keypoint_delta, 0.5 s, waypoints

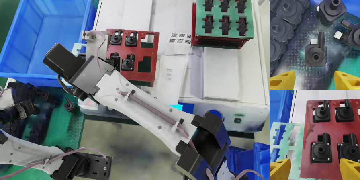R -129 521 285, 3 70 71, 99 5 -9, 61. L -523 763 189, -14 91 40, 93 -1 36, 48. Camera 880, -5 94 33, 100 6 0

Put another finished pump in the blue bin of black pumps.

R499521505508506500517496497 L501501505503499501494499498
